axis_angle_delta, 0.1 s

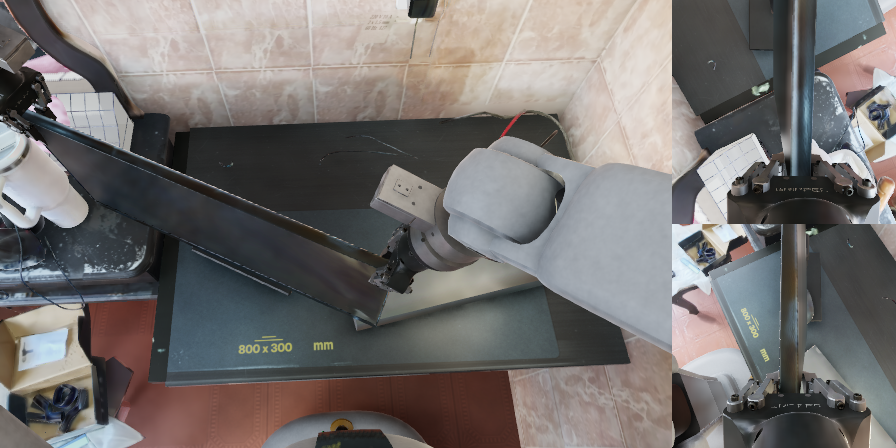R 305 -51 356, 13 28 -95, 90 -44 0, 26. L 563 458 350, 2 6 -100, -89 45 1, 25. Camera 92 16 992, 41 -2 -91, -5 -100 0

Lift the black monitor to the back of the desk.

right position: 1.3 -0.4 0.2; rotation: 0.57 0.04 0.82 1.1; gripper: 0.0
left position: 0.2 -0.5 -0.2; rotation: 0.02 0.48 0.88 0.9; gripper: 0.0
